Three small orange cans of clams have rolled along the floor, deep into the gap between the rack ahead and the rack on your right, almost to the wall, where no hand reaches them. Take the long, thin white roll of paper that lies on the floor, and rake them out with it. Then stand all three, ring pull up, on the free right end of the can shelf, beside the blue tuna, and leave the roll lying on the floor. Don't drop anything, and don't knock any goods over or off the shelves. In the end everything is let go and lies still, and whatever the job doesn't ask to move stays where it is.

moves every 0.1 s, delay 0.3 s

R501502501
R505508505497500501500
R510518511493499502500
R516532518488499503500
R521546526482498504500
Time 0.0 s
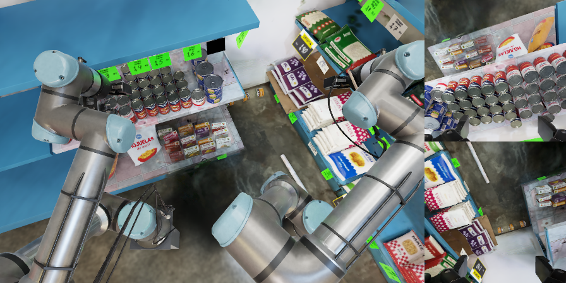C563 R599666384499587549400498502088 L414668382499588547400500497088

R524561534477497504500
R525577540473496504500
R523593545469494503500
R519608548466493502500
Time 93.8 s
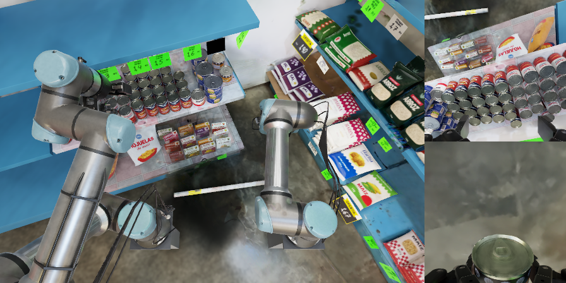C563 R595876467530595506484499599066 L414668382499588547400500497088

R469432492502505520490
R467428491502505521490
R464421490502506523490
R471436492501504519490
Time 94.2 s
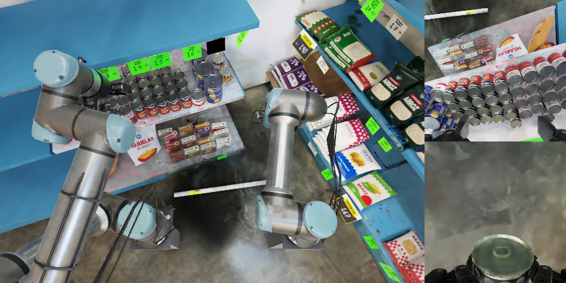C563 R588859465515599506488496599066 L414668382499588547400500497088

R469431491501505520490
R467428491501505521490
R464420490501505524490
R471435492501504519490
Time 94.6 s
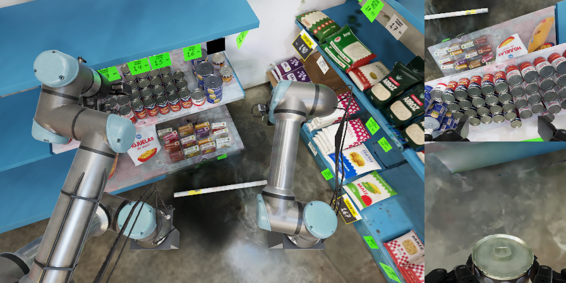C563 R580843463498600506493493600066 L414668382499588547400500497088

R470431492501504520490
R468427491501505521490
R466419491502506524490
R473434493501505520490
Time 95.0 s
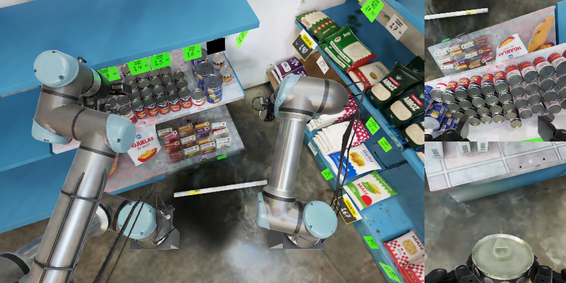C563 R573826460481598507498492600066 L414668382499588547400500497088

R472429494501505521490
R472425494501505523490
R469417495502506526490
R476432496501505521490
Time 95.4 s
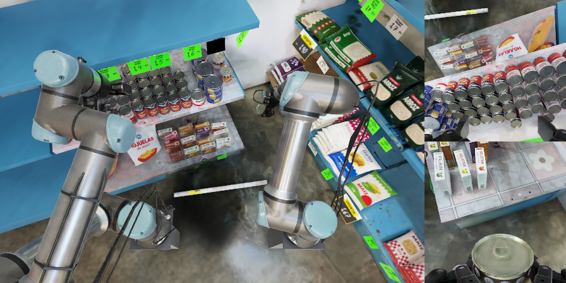C563 R565809458464593509503491600066 L414668382499588547400500497088

R476428496502505523490
R476424497501505524490
R474415497502506527490
R479431498501505522490
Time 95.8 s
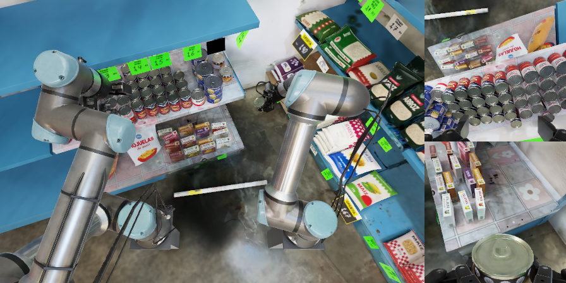C563 R558792457447584512509492599066 L414668382499588547400500497088

R479426499501505523490
R478422499501505525490
R476414499502506528490
R481430499502505522490
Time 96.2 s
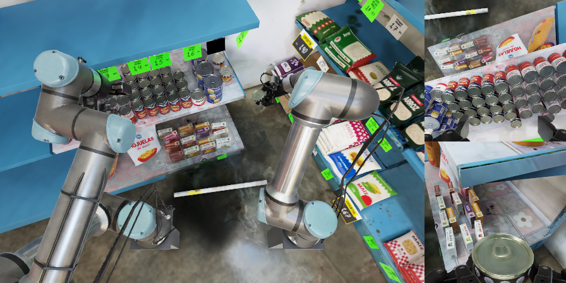C563 R553775456432572515515493599066 L414668382499588547400500497088

R473429499502505521490
R465430499501505520490
R450431498501504517490
R436433497501503514490
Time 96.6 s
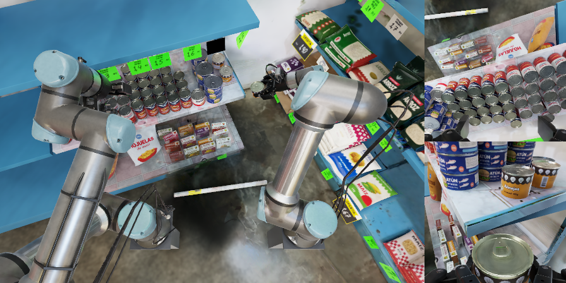C563 R547757455420557519520496598066 L414668382499588547400500497088

R447449497501502509490
R441453496501501507490
R437454496500501506490
R439457496500501505490
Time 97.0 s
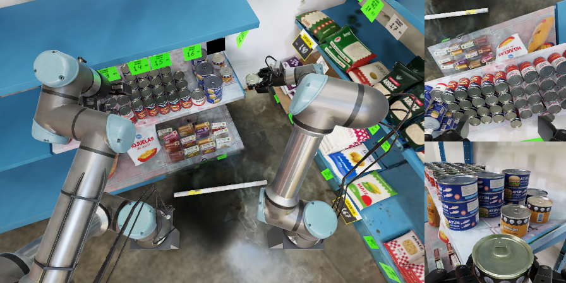C563 R537741455413545522524499597066 L414668382499588547400500497088

R442460496500501505490
R457470497500501504490
R472480498
R484488498
